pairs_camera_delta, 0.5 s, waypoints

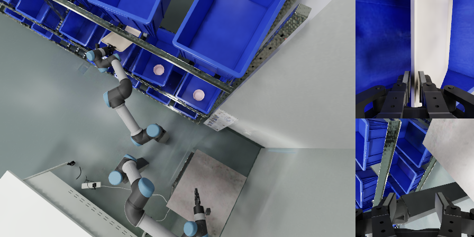R 145 576 1161, -6 -70 72, 4 71 70, 47. L -632 -699 1471, 41 -57 71, 30 -65 -69, 10. Camera 1509, 0 -19 -98

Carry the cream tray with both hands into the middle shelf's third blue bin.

R: position x=+0 y=+0 z=+0 rotation rx=-0.1 ry=+0.1 rz=+0.0 grip=-1 | L: position x=+17 y=-12 z=+74 rotation rx=-11.5 ry=-6.6 rz=+1.5 grip=-10
